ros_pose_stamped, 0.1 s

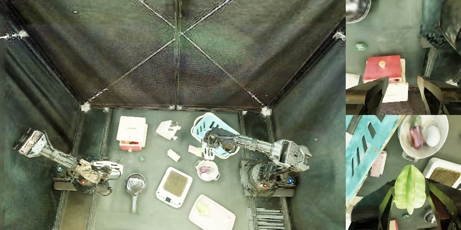R 98 -154 167, -15 6 -99, -99 4 15, 40. L 46 318 165, 50 4 -86, 5 100 7, 46. Camera -210 6 1259, 43 1 -90, 3 -100 0
right_pose: {position: {x: 0.0984, y: -0.1544, z: 0.1665}, orientation: {x: 0.687, y: -0.722, z: -0.073, w: 0.035}}
right_gripper: {position: 0.0403}
left_pose: {position: {x: 0.0459, y: 0.3180, z: 0.1651}, orientation: {x: 0.036, y: 0.965, z: 0.029, w: 0.260}}
left_gripper: {position: 0.0459}

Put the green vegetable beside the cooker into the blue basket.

right_pose: {position: {x: 0.1111, y: -0.1828, z: 0.1741}, orientation: {x: 0.634, y: -0.766, z: -0.099, w: 0.044}}
right_gripper: {position: 0.0000}
left_pose: {position: {x: 0.0457, y: 0.3180, z: 0.1649}, orientation: {x: 0.036, y: 0.965, z: 0.029, w: 0.260}}
left_gripper: {position: 0.0456}
